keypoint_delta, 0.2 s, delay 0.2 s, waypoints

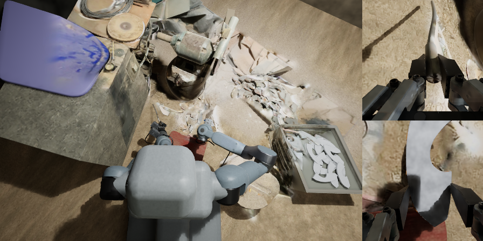R 183 1323 299, 16 97 16, 94 -10 -33, 50. L -169 1243 372, -18 72 67, 64 -43 64, 14. Camera 1421, -1 96 30, 100 1 0

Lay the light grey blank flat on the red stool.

R478501453540496484460505513 L491525491483502494497485515
